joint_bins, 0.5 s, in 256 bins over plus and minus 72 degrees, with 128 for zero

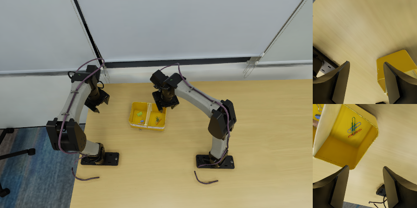R joints 47 107 99 -70 3 24, 246 -40 157, 17 11 -98, 39 -92 -3, 60. L joints -1 82 75 -76 -10 -56, 241 306 169, 11 17 -98, 82 -57 -1, 59. Camera -183 5 989, 48 1 -88, 3 -100 0

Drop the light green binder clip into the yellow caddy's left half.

105 104 103 127 126 115 176 128 128 128 128 128 128 177
